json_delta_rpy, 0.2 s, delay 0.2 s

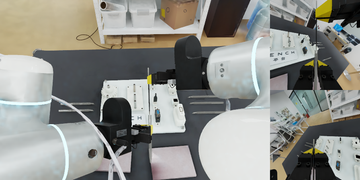R 532 -20 228, 49 65 -59, 42 -76 -49, 2. L 434 -9 141, 49 -65 -58, -42 -76 49, 8. Camera 182 24 592, 66 0 -75, -1 -100 -1

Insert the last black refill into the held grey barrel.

{"right": {"position": {"x": -2.7, "y": 0.3, "z": -2.9}, "grip": 0.01}, "left": {"grip": 0.00}}
